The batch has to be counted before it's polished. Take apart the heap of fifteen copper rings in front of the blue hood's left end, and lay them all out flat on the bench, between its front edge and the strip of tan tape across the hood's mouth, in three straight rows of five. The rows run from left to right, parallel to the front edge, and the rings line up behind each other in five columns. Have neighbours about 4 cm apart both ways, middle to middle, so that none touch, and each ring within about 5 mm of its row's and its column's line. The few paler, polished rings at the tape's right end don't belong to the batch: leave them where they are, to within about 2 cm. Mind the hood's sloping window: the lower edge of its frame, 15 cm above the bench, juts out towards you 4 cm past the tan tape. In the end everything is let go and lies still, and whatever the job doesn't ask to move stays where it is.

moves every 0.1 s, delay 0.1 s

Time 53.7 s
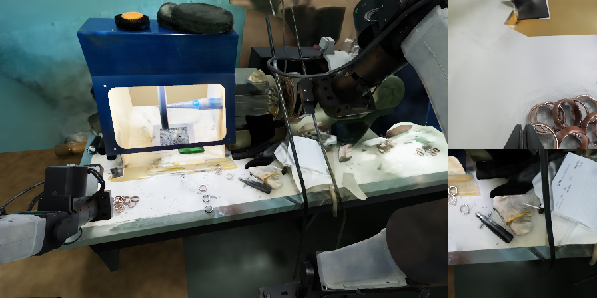C542 R555563354490588547599502517098 L429632338490572568599498516003

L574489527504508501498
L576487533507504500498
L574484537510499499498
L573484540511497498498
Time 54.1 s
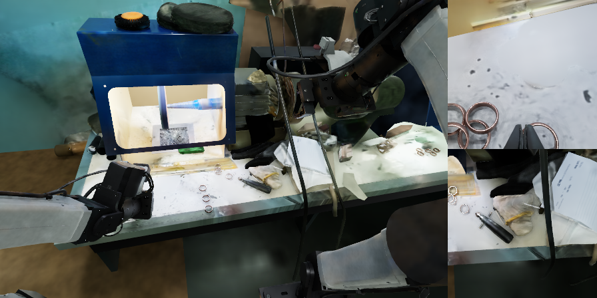C542 R555563354490588547599502517098 L455634343502573568600500497003

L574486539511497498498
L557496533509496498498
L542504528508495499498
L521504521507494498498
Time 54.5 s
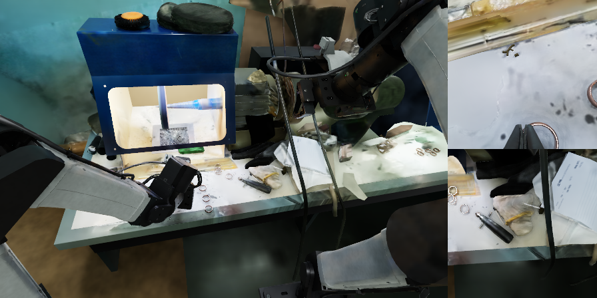C542 R555563354490588547599502517098 L478635353504569572600501493003

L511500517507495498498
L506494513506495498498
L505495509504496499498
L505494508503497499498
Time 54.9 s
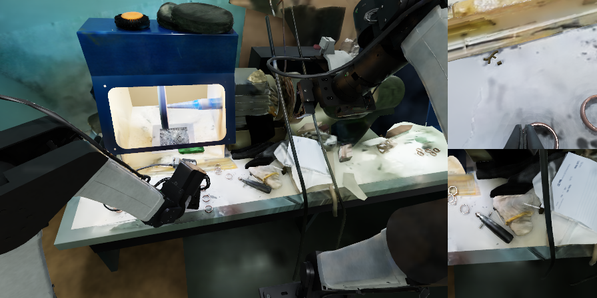C542 R555563354490588547599502517098 L481639356503567574600501496003

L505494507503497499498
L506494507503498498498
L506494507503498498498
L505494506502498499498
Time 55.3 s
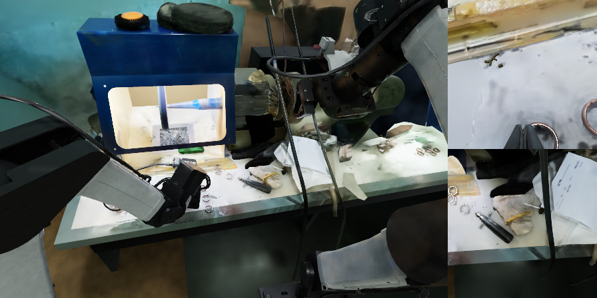C542 R555563354490588547599502517098 L481639356502566575600501496003

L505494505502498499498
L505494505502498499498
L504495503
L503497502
